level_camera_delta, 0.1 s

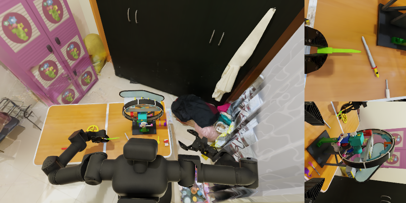R 241 1194 439, -73 26 63, 65 -1 76, 105. L -369 1429 484, 45 87 18, 16 11 -98, 14. Camera 1521, 2 85 52, 100 -2 0

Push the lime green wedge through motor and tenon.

R500500500 L525473502524503502486
